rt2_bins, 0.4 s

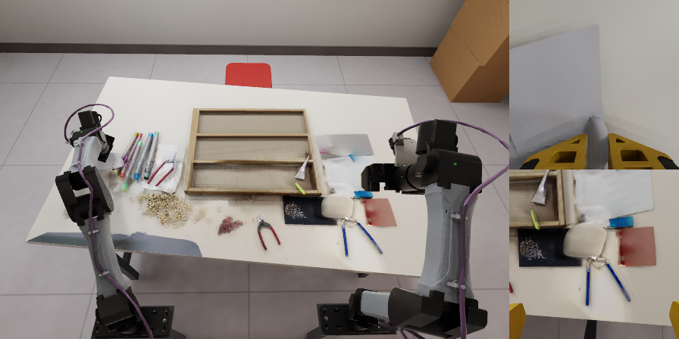R 273 -355 303, 45 2 -89, -2 -100 -3, 93. L 585 545 15, 42 32 -85, 89 -32 32, 9. Camera -109 -2 932, 55 -3 -83, -1 -100 2

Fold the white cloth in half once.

0 128 128 128 128 128 128 0 125 138 136 129 127 139 239
